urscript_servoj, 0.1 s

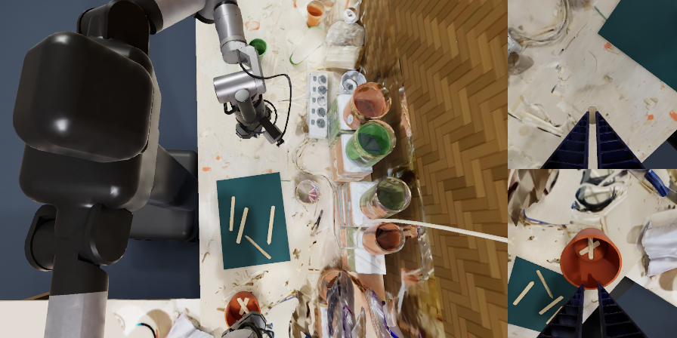R joints -28 -98 35 -103 -97 71 -22, 286 -435 168, 0 0 -100, -79 -62 0, 20. L joints -50 57 -56 -126 56 81 57, 309 117 114, 19 -18 -97, -70 -72 0, 10. Camera 309 -190 1102, -1 19 -98, 100 4 0
servoj([-0.4958, -1.7023, 0.6115, -1.7913, -1.6974, 1.2407, -0.3799]) # right
rq_move(206) # right
servoj([-0.8787, 0.9879, -0.9692, -2.2030, 0.9788, 1.4205, 0.9937]) # left
rq_move(229) # left

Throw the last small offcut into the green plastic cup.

servoj([-0.8107, 1.1863, -0.9091, -2.2148, 1.0959, 1.3449, 1.1288]) # left
rq_move(255) # left
